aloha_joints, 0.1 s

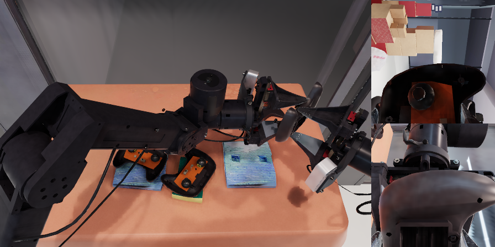R joints -15 83 15 75 -69 -85, 307 -222 210, 61 80 0, 2 -1 100, 65. L joints -47 128 83 43 40 -88, 330 -212 210, 4 -100 -4, 3 -4 100, 69. Camera -38 -1 649, 62 0 -79, 0 -100 0
[-0.817, 2.227, 1.453, 0.747, 0.696, -1.541, 0.84, -0.254, 1.457, 0.268, 1.300, -1.198, -1.476, 0.80]

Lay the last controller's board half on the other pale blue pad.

[-0.817, 2.226, 1.453, 0.745, 0.696, -1.539, 0.34, -0.254, 1.457, 0.268, 1.301, -1.198, -1.476, 0.36]
